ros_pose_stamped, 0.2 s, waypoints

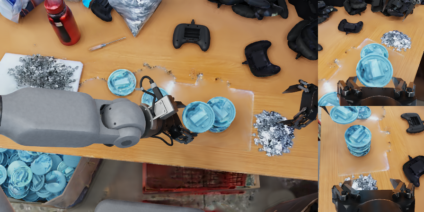R 472 -338 126, 9 46 -88, 99 -14 3, 87. L 412 -92 118, 30 -54 -79, -87 -50 1, 81. Camera 113 -35 1142, 31 3 -95, 11 -99 0
right_pose: {position: {x: 0.4716, y: -0.3381, z: 0.1261}, orientation: {x: -0.729, y: -0.641, z: -0.191, w: 0.146}}
right_gripper: {position: 0.0866}
left_pose: {position: {x: 0.4117, y: -0.0924, z: 0.1181}, orientation: {x: 0.819, y: -0.473, z: 0.280, w: 0.166}}
left_gripper: {position: 0.0815}

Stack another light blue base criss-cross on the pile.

right_pose: {position: {x: 0.4712, y: -0.3385, z: 0.1259}, orientation: {x: -0.729, y: -0.641, z: -0.191, w: 0.147}}
right_gripper: {position: 0.0878}
left_pose: {position: {x: 0.4129, y: -0.0985, z: 0.1228}, orientation: {x: 0.820, y: -0.470, z: 0.283, w: 0.163}}
left_gripper: {position: 0.0744}
